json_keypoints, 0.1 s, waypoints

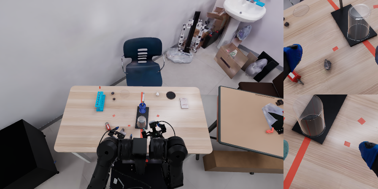R 230 -66 149, 75 23 -62, 34 -94 6, 94. L 186 117 180, 86 -34 -39, -44 -87 -21, 94. Camera -184 9 1245, 53 -1 -85, 0 -100 1
{"right": {"points": [140.1, -93.4, 223.3, 210.5, -12.0, 145.5, 249.1, -119.3, 151.9]}, "left": {"points": [82.8, 157.0, 226.5, 160.8, 66.6, 168.1, 210.8, 166.5, 192.0]}}

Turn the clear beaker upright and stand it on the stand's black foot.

{"right": {"points": [182.4, -44.8, 218.5, 241.3, 37.5, 132.3, 280.6, -69.7, 132.5]}}
